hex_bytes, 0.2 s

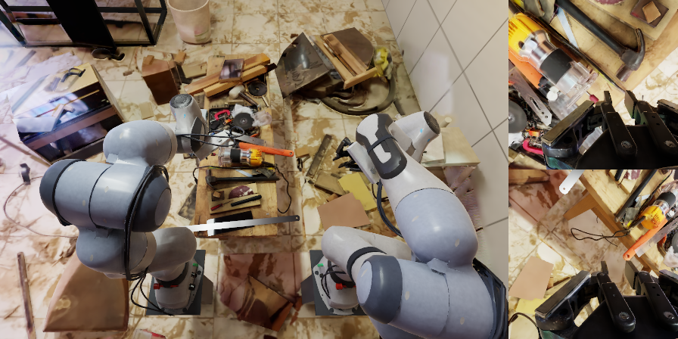R 306 867 502, -44 88 17, -62 -44 65, 30. L -194 972 599, 9 99 5, -76 10 -64, 25. Camera 1118, 0 88 48, 100 0 0

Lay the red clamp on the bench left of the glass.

800800800800800800A827087327F2824804630B6B
